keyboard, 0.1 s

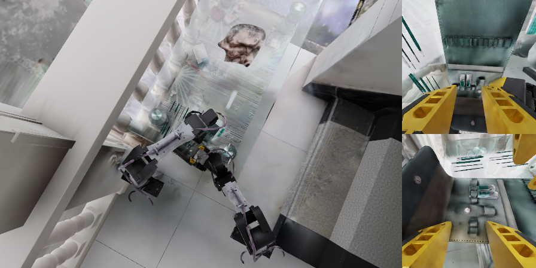R -29 1028 36, -66 58 47, 58 0 81, 53. L -35 973 126, -6 100 -2, 81 4 -59, 37. Camera 1043, 0 99 13, 100 0 0

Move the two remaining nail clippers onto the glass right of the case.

R> x1 L> a3 f10 s1
